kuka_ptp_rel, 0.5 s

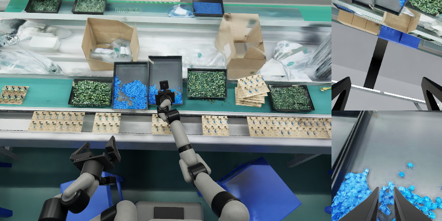R joints -28 -22 -12 -65 2 33 11, 706 66 46, 89 20 -40, 22 -98 0, 19. L joints 32 75 126 -135 21 -46 -84, 277 255 380, 93 3 -37, -15 94 -30, 89. Camera 42 46 1064, 47 0 -88, 3 -100 2

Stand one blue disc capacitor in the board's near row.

R: PTP_REL {A1 -0.01, A2 -0.08, A3 0.37, A4 1.79, A5 -0.29, A6 -1.81, A7 -0.45}
R: GRIP(19.4)
L: GRIP(89.3)
